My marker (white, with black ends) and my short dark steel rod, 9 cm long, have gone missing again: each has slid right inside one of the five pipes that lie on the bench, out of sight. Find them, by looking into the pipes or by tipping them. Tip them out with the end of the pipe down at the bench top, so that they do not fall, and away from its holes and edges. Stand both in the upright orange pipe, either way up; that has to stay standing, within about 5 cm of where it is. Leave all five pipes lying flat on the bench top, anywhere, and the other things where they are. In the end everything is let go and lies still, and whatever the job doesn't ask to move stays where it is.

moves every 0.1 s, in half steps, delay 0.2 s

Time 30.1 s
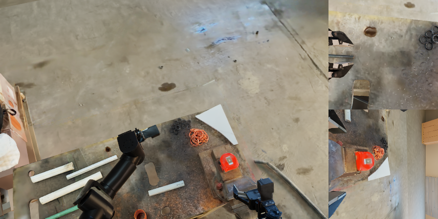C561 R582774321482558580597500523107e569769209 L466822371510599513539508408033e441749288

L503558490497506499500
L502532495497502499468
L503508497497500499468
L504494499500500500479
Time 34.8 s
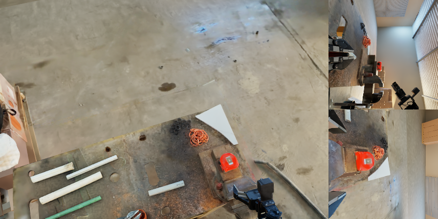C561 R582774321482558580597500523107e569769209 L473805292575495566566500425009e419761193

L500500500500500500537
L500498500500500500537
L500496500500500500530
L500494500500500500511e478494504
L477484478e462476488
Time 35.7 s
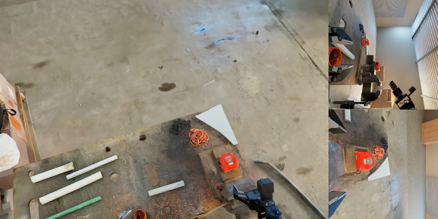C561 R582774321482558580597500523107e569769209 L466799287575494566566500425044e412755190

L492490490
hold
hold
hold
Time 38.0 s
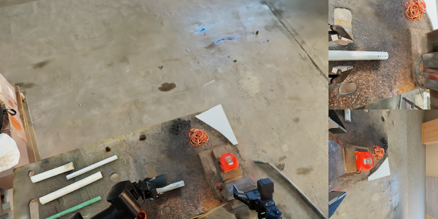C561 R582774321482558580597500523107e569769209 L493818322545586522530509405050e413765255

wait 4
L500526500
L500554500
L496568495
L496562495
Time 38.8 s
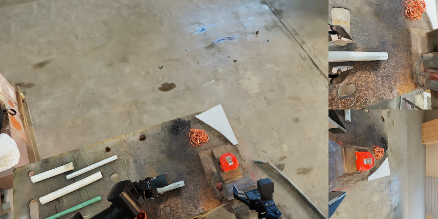C561 R582774321482558580597500523107e569769209 L494822322546586522529509405050e414766255

L497536499498498501465
L496512499498498501466
L499500503500500500475
L499500503500500500489
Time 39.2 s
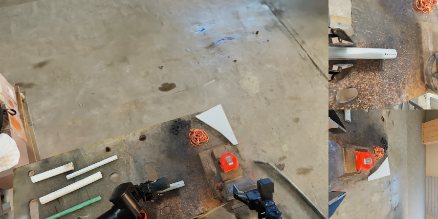C561 R582774321482558580597500523107e569769209 L494830321545586522530508405027e415767253

L497500503501500502489
L498500501501500502489
hold
hold
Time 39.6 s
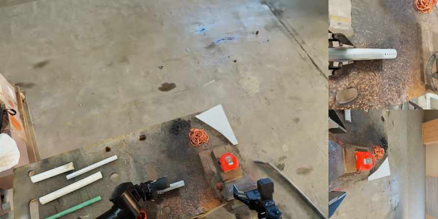C561 R582774321482558580597500523107e569769209 L494830321545587522530508405027e415767253

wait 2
L483478493499500504490
L464458489499502509490
L426458482498508513490
L392472471497512516490
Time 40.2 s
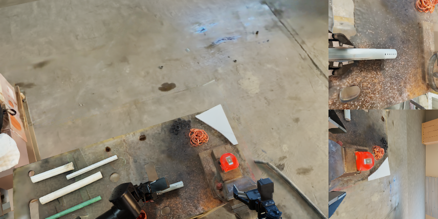C561 R582774321482558580597500523107e569769209 L490827320542588520529508405027e411764253

L373480465497510520490
L373480460497510520490
L421472475495508527490
L464468489492504537490
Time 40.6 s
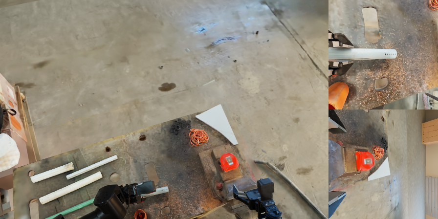C561 R582774321482558580597500523107e569769209 L468822313533593515520508402027e399757255

L512460504496504536490
L523460511497504533490
L519474510498504520490
L509496497497502510490e529514511
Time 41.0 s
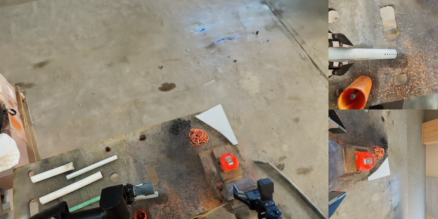C561 R582774321482558580597500523107e569769209 L464815312510599510517508402027e399752265

L506504494
hold
hold
hold
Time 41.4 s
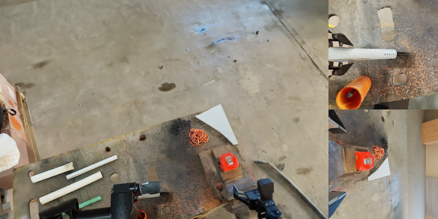C561 R582774321482558580597500523107e569769209 L465814311506599509516508402027e403754267

hold
L473502495502500493490
L450506490503500484490
L426510484503496480490
L423510481503496478490e435496372
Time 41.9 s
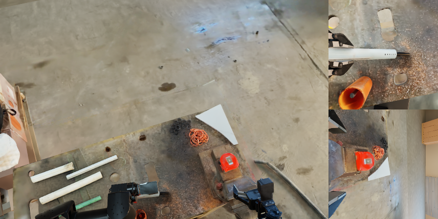C561 R582774321482558580597500523107e569769209 L461815311511599510515509401027e399754260

L419514480502496482490e443482387
L416518479502496487490
L417516481501498491490
L416514483502498493490
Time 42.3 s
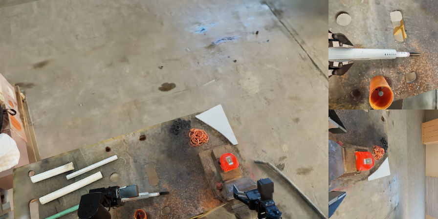C561 R582774321482558580597500523107e569769209 L447817308525596513517509402027e386751239

L431534478503496480490
L446554474505496466490
L456564471501496474490
L465562479500496483490
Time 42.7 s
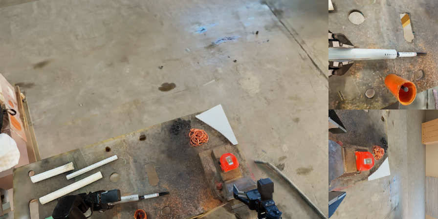C561 R582774321482558580597500523107e569769209 L437822305541590516518510402027e380744227

L488534489500498489519
L490514495499498498519e509508488
L497500503502500499516e506506494
L500500500500498500505
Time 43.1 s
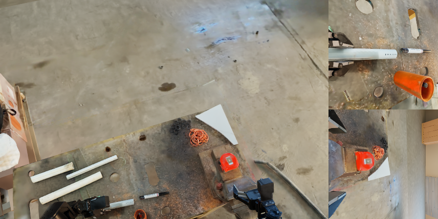C561 R582774321482558580597500523107e569769209 L432830302547587517519508402040e380743221

hold
hold
hold
hold
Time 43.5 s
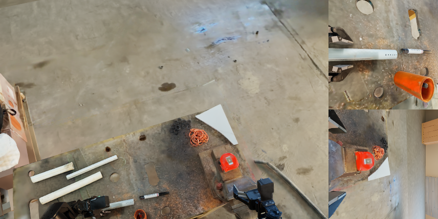C561 R582774321482558580597500523107e569769209 L432830302547587517520508402045e380743220

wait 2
L498470501
L498438501
L530424513500502506500
L561430521496502514500
L601454532493504517500
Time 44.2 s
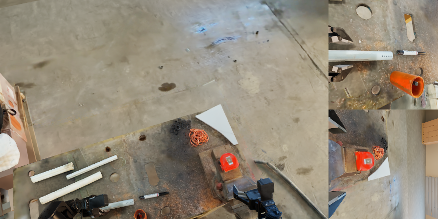C561 R582774321482558580597500523107e569769209 L433821302544588517521508403045e380743223

L621480542495502521500
L637492545495504521495
L637492545493506522495
L631498540492504524494
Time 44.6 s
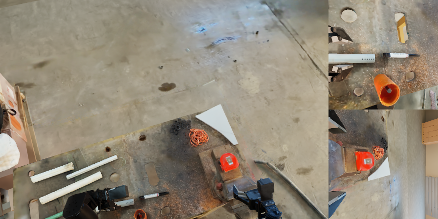C561 R582774321482558580597500523107e569769209 L452817308529595511521505402044e390752241

L628502537494504524500
L627510529492504526500e644508625
L623514524493504528500e660506592
L607518513494504524500
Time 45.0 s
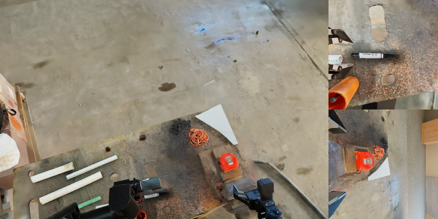C561 R582774321482558580597500523107e569769209 L477818315513599504520501402039e414758267

L584518510494502519500
L543512506498500511500
L514502504
L496502501
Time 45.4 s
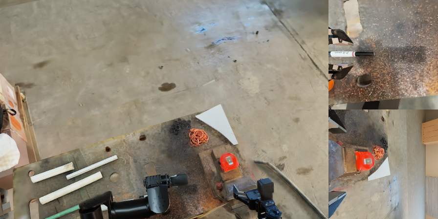C561 R582774321482558580597500523107e569769209 L495821317500600500519500402039e436759276

hold
hold
L497526499
L495552498
L497562491
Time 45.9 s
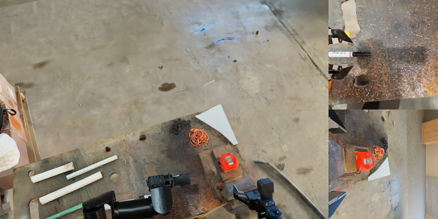C561 R582774321482558580597500523107e569769209 L494822318499600502518502402039e439760275

L499558490
L500534494497498499468
L500512494497498499468
L502500499497500499479
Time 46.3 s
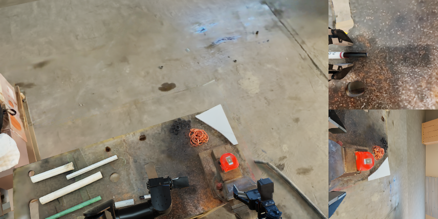C561 R582774321482558580597500523107e569769209 L493833317499600501519501402028e440764270

L502500499497500499493
L502500499500500500493
L502500499500500500493
hold
